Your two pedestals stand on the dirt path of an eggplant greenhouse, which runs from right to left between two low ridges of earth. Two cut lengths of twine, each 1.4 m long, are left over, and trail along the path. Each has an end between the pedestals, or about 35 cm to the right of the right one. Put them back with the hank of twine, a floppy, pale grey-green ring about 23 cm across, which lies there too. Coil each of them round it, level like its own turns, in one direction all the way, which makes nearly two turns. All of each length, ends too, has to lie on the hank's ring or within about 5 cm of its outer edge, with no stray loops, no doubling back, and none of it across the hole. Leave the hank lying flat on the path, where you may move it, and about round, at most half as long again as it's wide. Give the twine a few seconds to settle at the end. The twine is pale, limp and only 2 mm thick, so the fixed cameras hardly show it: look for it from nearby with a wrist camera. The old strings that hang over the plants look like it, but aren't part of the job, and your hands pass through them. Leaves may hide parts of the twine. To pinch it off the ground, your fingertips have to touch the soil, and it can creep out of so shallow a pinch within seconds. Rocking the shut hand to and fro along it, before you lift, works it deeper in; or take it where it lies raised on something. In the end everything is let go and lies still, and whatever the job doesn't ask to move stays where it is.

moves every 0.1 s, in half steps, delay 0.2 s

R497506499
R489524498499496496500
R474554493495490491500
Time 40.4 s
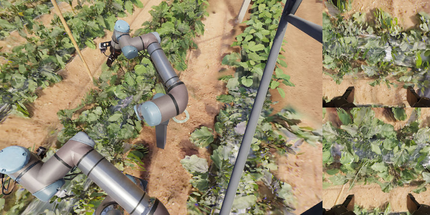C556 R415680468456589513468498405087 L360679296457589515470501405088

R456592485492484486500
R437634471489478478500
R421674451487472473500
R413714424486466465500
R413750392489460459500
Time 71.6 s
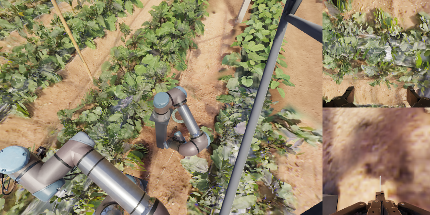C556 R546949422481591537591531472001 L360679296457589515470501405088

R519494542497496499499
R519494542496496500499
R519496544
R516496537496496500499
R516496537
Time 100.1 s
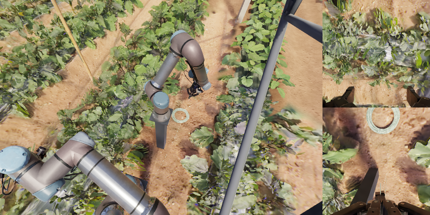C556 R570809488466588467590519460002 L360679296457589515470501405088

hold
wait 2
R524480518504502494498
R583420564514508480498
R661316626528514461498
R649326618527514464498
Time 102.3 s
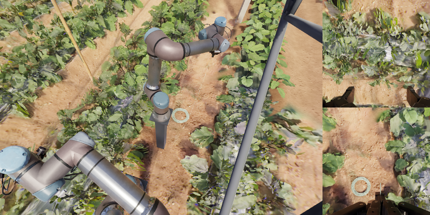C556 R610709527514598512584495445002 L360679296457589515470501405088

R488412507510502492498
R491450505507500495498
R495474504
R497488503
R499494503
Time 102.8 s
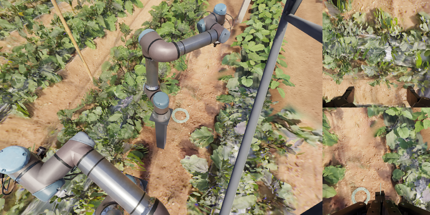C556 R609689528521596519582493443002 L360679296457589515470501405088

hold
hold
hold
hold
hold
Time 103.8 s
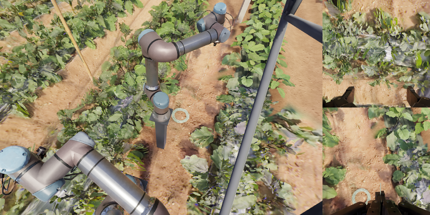C556 R608688529521596521582494444002 L360679296457589515470501405088

hold
hold
hold
hold
hold
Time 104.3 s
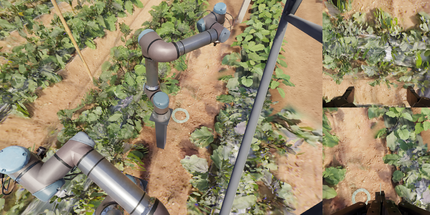C556 R608688529521595520582494444002 L360679296457589515470501405088

hold
hold
hold
hold
hold
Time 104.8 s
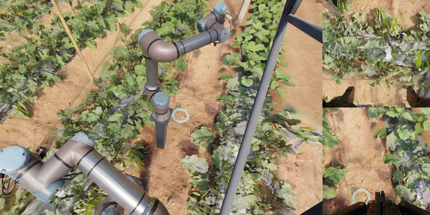C556 R608688529521596520582494444002 L360679296457589515470501405088

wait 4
R502488506
R502478512501502497498
R505468518503502497498
R507462523505502496498
R508458525505500496498
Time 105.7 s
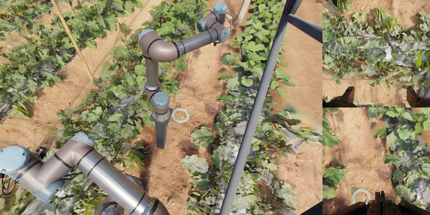C556 R608687529522595520582494443002 L360679296457589515470501405088

R508458525505500496498
R506458528505500496498
R506458528505500496498
R505458528
R505458528505500496498
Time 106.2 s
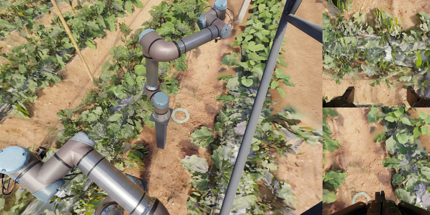C556 R610681533524595523582493443002 L360679296457589515470501405088

R503458529
R504460526
R503460529
R503460529503500497498
R501458530
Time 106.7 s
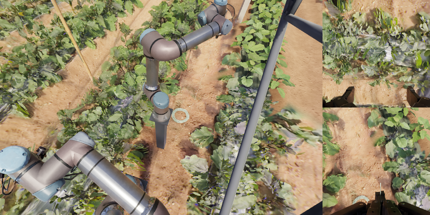C556 R610675537525594524582493443002 L360679296457589515470501405088

R501458530
R499458530503500497498
R500462528
R498462529
R498462529504500499498
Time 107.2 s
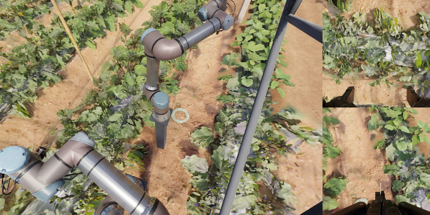C556 R611669541526593526581493442002 L360679296457589515470501405088

R497460531
R497460531
R495460532504500499498
R495462530
R495462530
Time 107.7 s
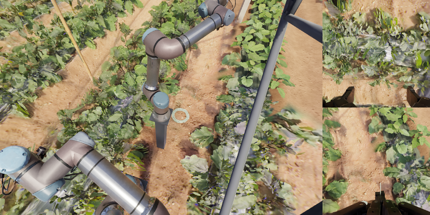C556 R610664545527592527581493442002 L360679296457589515470501405088

R493464531
R493462531503500497498
R491462533
R491462533
R491464531
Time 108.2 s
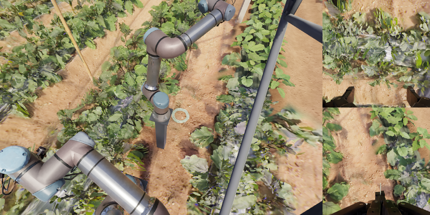C556 R609659550528592528581493442002 L360679296457589515470501405088

R490466530
R488466530502500499498
R486466531
R485466534
R485464534504500499498
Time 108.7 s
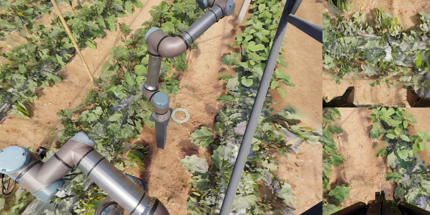C556 R608653555529591529581493442002 L360679296457589515470501405088

R486468531
R484470532
R480472531
R479472534
R477472535
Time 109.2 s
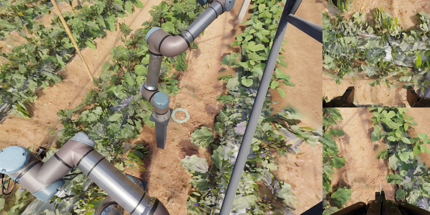C556 R606649560529591530581493442002 L360679296457589515470501405088

R477472535
R478474532502500499498
R483480524
R489488515
R495492508
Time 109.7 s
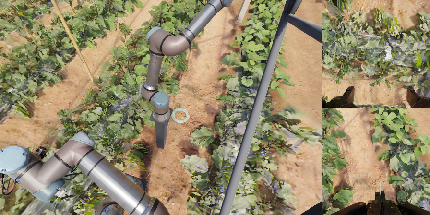C556 R603645565529591531581494442002 L360679296457589515470501405088

R497496503
hold
hold
hold
hold
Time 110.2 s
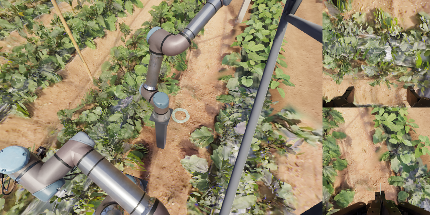C556 R602644566529590531581494442002 L360679296457589515470501405088

hold
hold
hold
hold
hold
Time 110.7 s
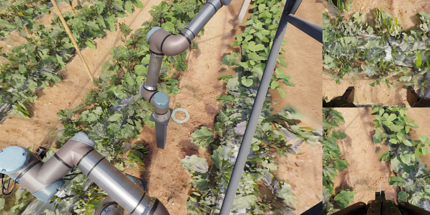C556 R602644566529590531581494442002 L360679296457589515470501405088

hold
hold
hold
hold
hold
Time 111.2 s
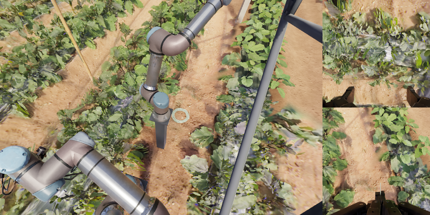C556 R602644566529590531581494442002 L360679296457589515470501405088

hold
hold
hold
hold
hold
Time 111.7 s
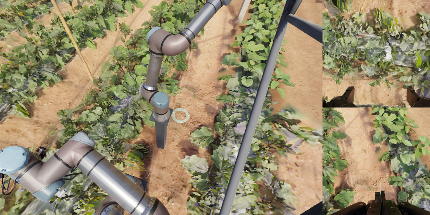C556 R602644566529590531581494442002 L360679296457589515470501405088

hold
hold
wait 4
R492510501499500503498
R486518501
R479528502498502505498
